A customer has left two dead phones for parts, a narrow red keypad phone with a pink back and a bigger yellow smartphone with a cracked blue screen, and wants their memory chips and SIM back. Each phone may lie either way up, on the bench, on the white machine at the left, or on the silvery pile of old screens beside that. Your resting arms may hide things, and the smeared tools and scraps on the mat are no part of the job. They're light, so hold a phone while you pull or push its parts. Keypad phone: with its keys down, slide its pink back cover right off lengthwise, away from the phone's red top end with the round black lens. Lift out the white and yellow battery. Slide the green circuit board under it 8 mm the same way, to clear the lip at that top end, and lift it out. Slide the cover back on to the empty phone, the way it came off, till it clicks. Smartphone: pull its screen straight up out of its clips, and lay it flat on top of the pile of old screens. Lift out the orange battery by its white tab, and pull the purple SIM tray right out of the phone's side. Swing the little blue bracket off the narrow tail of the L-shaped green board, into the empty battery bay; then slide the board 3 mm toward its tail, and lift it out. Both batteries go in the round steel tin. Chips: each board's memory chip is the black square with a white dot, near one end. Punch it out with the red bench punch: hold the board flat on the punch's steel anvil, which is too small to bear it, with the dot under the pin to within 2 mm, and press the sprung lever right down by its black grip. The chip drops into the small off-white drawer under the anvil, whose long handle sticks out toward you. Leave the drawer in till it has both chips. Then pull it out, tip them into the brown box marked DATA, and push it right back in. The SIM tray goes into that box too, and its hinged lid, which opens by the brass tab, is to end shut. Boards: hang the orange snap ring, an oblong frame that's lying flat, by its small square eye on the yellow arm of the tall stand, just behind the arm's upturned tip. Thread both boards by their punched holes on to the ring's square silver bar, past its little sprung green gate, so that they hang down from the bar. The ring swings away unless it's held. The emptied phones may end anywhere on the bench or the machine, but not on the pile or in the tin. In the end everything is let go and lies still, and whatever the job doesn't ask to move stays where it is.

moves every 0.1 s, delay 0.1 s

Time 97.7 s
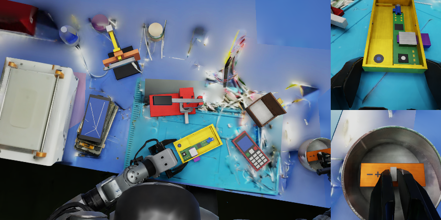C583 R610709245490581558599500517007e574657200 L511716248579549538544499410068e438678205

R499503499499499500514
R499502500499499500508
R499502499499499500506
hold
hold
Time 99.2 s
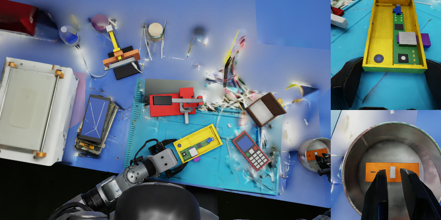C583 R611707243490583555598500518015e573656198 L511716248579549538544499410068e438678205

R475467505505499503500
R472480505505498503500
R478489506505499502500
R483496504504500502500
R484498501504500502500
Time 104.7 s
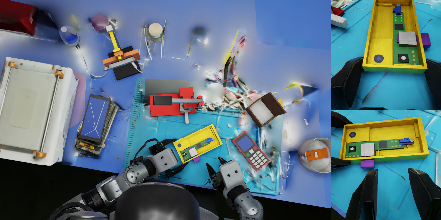C583 R531708240462564567591511541033e541661167 L511716248579549538544499410068e438678205

R487499499
R489500498
R489500499
R490499499
R490499499501500502500
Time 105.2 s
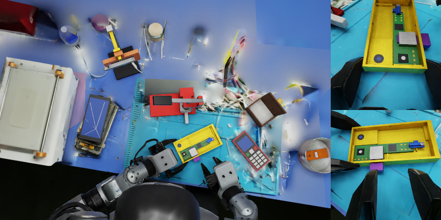C583 R528709240461563567590511541033e540661167 L511716248579549538544499410068e438678205

R491499499
R491499500
R491499499
R491498499
R491498499
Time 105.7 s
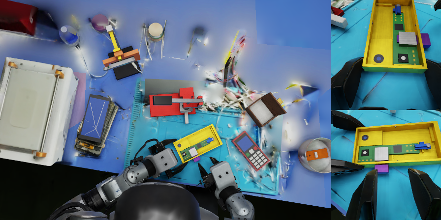C583 R526709240461563567590511542033e539661167 L511716248579549538544499410068e438678205

R491498500501501503500
R491498500501500503500
R491498500
R491498499
R491498500
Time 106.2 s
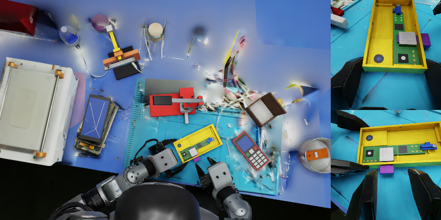C583 R524709240460563567590512543033e539661167 L511716248579549538544499410068e438678205

R492498500
R493497500
R494497500
R495497500
R496497500
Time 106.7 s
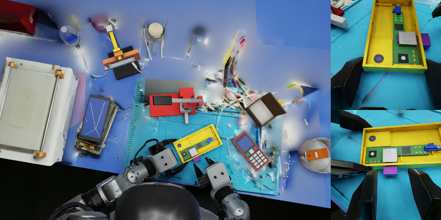C583 R523709240460562567589512543033e539661167 L511716248579549538544499410068e438678205

R496497500
R496497500
R495497500
R495497500
R496497501
R497497501
R497497501
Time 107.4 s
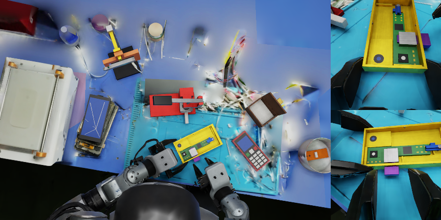C583 R523709240459562567590513542033e538661167 L511716248579549538544499410068e438678205

R497498501
R497498501
R497498501
R497498501
R497498501
R497498501
R498498500
R499498500
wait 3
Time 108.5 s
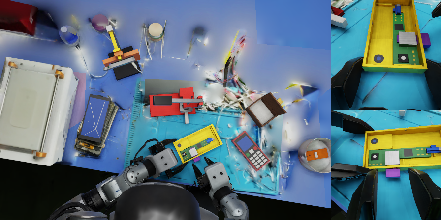C583 R522709240459561568590513542033e538661167 L511716248579549538544499410068e438678205

hold
R499503501501500500495
R498506502501500500495
R498508502
R498507502
R498507502
R498506502501501500500
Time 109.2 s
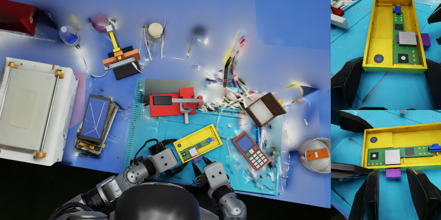C583 R522711241459561568590513542029e538662167 L511716248579549538544499410068e438678205

R499506502
R499505502
R499505502
R499503502
R499503501
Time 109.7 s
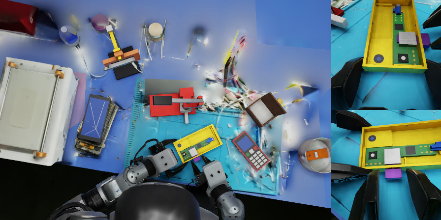C583 R521713241460561569590513541029e537663168 L511716248579549538544499410068e438678205

R499504501
R499505501
R499505501
R499505501
R499505501
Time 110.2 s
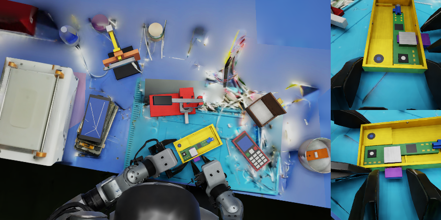C583 R521715241460561569590513541029e537663169 L511716248579549538544499410068e438678205

R500505501
R500504501
R500503501
hold
hold
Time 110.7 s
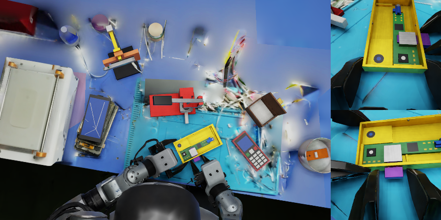C583 R521716242460560569590512542029e537664169 L511716248579549538544499410068e438678205

hold
hold
hold
hold
hold
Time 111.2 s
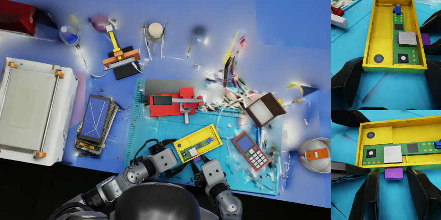C583 R521716242460560569590512542029e537664169 L511716248579549538544499410068e438678205

hold
R500501499499500499478
R500501499499500499478
R500501499500500499488
R500501499500500500488
R500501499500500500488
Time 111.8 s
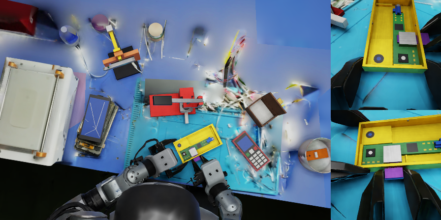C583 R521716242460560569590512542020e537664169 L511716248578549538544499410068e438678205

hold
hold
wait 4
R502500496
R504500493
R503500493
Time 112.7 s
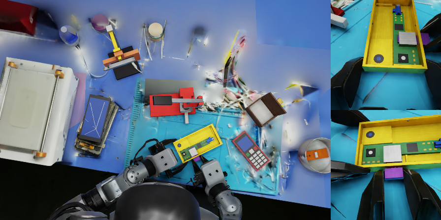C583 R521716241461560570590511541020e537664169 L511716248579549538544499410068e438678205

R503501493
R503501493
R504501492
R505500491
R504501492
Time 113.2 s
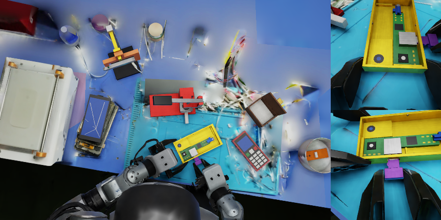C583 R522716239460560570590511541020e537662168 L511716248579549538544499410068e438678205

R504501493
R503501495
R503501494
R503501494
R503501494
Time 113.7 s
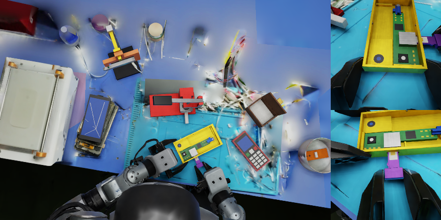C583 R523716237460560570590511542020e538661167 L511716248579549538544499410068e438678205

R503501494
R503501493
R503501493
R503501493
R503501494
